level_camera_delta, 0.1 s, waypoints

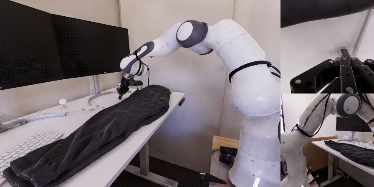R -162 281 985, -40 91 7, -50 -15 -85, 0. Camera 297, -1 25 97, 100 4 0

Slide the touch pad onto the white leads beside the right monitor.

R494504500500500500500
